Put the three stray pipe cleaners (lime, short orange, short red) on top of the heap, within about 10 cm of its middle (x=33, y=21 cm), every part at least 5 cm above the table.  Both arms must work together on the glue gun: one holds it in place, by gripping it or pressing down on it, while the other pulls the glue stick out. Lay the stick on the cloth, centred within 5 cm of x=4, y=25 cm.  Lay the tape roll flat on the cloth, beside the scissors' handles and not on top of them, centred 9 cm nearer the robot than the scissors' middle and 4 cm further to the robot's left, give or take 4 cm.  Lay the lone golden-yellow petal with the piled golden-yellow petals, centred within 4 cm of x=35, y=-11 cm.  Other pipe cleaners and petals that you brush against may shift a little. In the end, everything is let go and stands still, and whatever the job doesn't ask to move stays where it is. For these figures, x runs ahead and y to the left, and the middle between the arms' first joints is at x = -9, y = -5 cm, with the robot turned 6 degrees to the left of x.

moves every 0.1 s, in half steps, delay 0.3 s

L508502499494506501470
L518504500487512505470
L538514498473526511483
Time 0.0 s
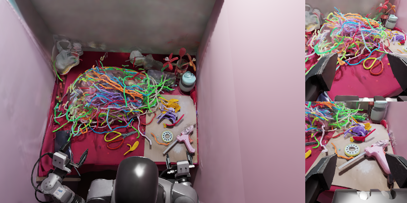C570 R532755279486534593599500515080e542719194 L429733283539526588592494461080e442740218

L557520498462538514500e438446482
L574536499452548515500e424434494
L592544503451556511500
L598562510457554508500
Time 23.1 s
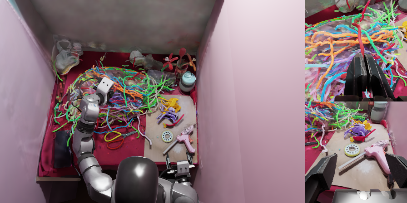C570 R532755279486534593599500515080e542719194 L460736343538573557584500445003e437714280

L491508513508496499498
L493494509508498499498
L491484509506498501498
L491484507506498501498
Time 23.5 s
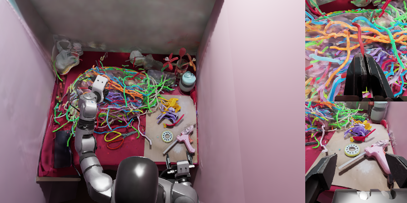C570 R532755279486534593599500515080e542719194 L453741348529575560591498458003e439715281

L491484507506498501498
L491482507506498501498
L493484507506498501498
L493486507
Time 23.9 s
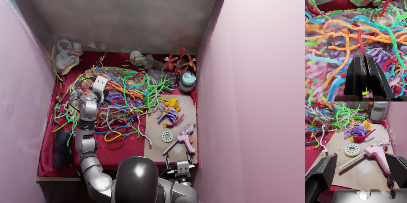C570 R532755279486534593599500515080e542719194 L453742348529574560591498458003e439716281

L495490506
L504496502
hold
hold
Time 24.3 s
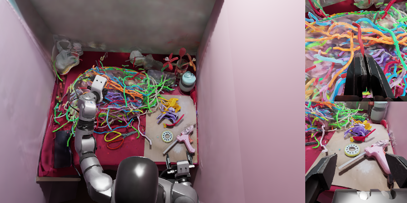C570 R532755279486534593599500515080e542719194 L452740349528573562591500459003e439715281

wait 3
L502500498498500500540
L502500498500500500540
L501484494500500500537
L499468492500500500517
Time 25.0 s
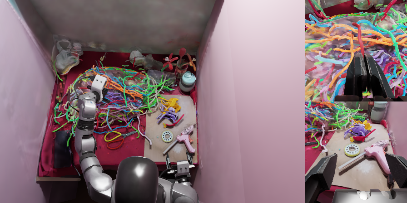C570 R532755279486534593599500515080e542719194 L452740349528573563591500459008e439715281

L516462482502510498506
L535464473506522499500
L572470441513542495500
L591478413517554494500
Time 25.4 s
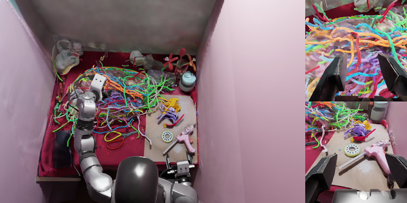C570 R532755279486534593599500515080e542719194 L452737349528572563591500460049e438714281

L588498382521554488500
L574512369524548482500
L561542372520528484500
L560556385515514487500
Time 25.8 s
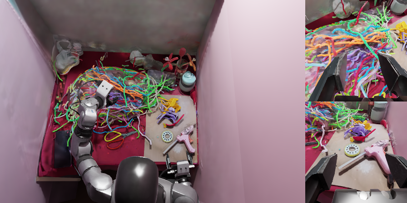C570 R532755279486534593599500515080e542719194 L464733338545567559579502438050e435719275

L556580405509496495500
L552598419502484502500
L553608435497478508500
L554612441493476511500e541534410
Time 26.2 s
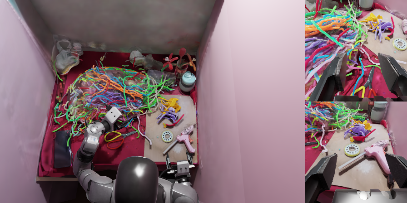C570 R532755279486534593599500515080e542719194 L476744315561557555568499426050e434735259

L543588456493482509500e529518435
L536568463493488505500
L525538474494496501500
L512522483
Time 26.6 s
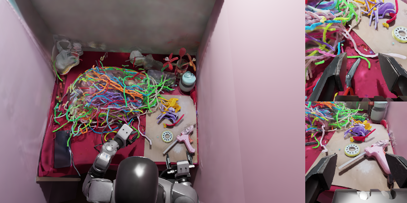C570 R532755279486534593599500515080e542719194 L483760305551560561577500436050e442745243

L507512487
L507510487
L505508486
L505508486
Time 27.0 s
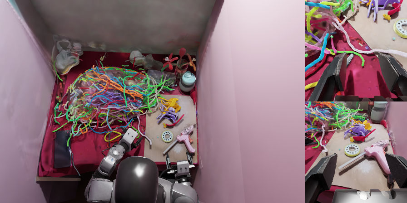C570 R532755279486534593599500515080e542719194 L487767302546562563580501440050e444746238

L505506488
L505502492
L502500496
hold
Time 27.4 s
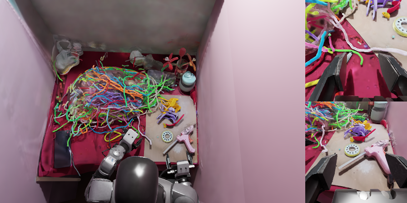C570 R532755279486534593599500515080e542719194 L487768301547563562580500440050e445746238

hold
hold
L502516502500496500472
L503528506500492500472
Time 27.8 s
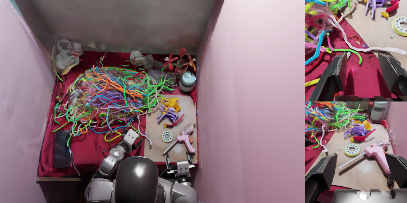C570 R532755279486534593599500515080e542719194 L488768300547563562580500439050e445746237

L503544510500488500484
L503550510502488500500
L503544508502494500500
L503532506
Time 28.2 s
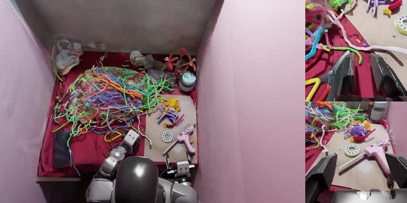C570 R532755279486534593599500515080e542719194 L488772300545564563581500442024e445746236

L502516504
L502508502
L500506498
L500506498
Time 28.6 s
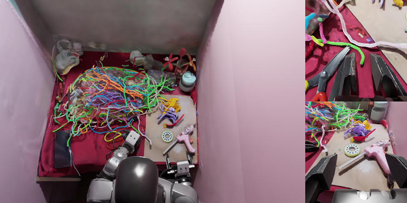C570 R532755279486534593599500515080e542719194 L488778302542563565584500445023e447747234

L500506498
L500506498
L498506496
L498504498
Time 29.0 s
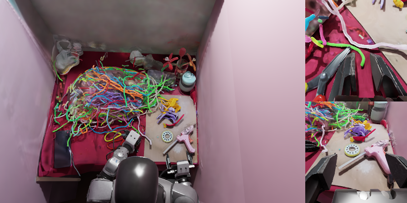C570 R532755279486534593599500515080e542719194 L488778302543562566584501445023e447747234

L498504498
L498504498
L498504498
L498504498
L498504498498500500478
L498504498498500500478
L496504500498498502491
L496504500498498502495
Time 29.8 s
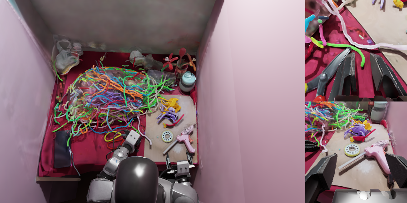C570 R532755279486534593599500515080e542719194 L489778302543562565583500445016e447747234

L496504500498498502495
L496502500500498502495
L496492500
L496482500
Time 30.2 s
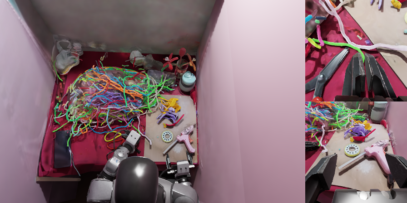C570 R532755279486534593599500515080e542719194 L489778302544562565583500445005e447747234

L504484484
L515486471
L526480460
L530476459504502496495
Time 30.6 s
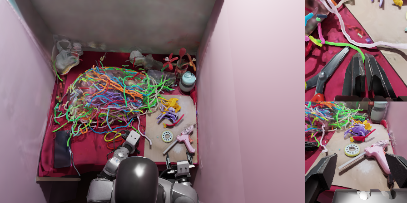C570 R532755279486534593599500515080e542719194 L488778301542564564584501445005e447747234

L525446476509504495495
L516418498511508493495
L508410519521520488495
L505412531530532485496
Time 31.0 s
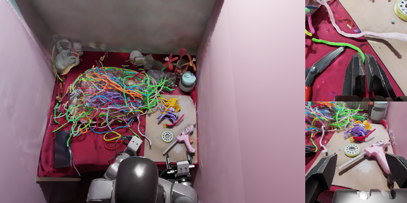C570 R532755279486534593599500515080e542719194 L491777294541566563584501445005e447746230

L493404552536542482495
L485382571538548478495
L462376581520538484495
L444380581501526492495
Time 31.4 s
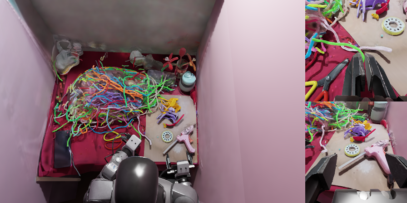C570 R532755279486534593599500515080e542719194 L491765297551557564576505435005e443745234

L424390577476506504495
L410404571459494512496
L404422575452484517495
L401440580452480519495
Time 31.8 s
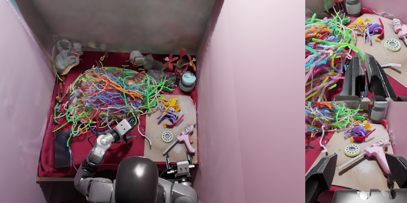C570 R532755279486534593599500515080e542719194 L484745311567549556560508421005e434737252

L413470590462480520496
L419490600474482521496
L437518586490486521496
L449528569500490518496
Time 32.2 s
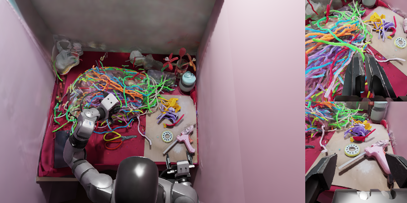C570 R532755279486534593599500515080e542719194 L468731326556570545566496425005e429716273

L476532540505496509496
L489518529510498501496
L498500518512500497496
L501486514510500497496
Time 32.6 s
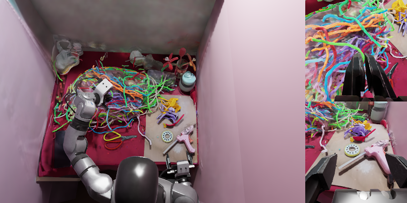C570 R532755279486534593599500515080e542719194 L458737338543581540572496431005e433706279

L503480510506500497496
L505480509506502497496
L505480509506502497496
L505478509507502495496
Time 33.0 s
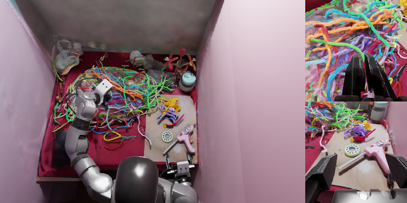C570 R532755279486534593599500515080e542719194 L457741340541581542572499431005e433708279

L505480509507502495496
L503482508506500497496
L501486506
L502490504
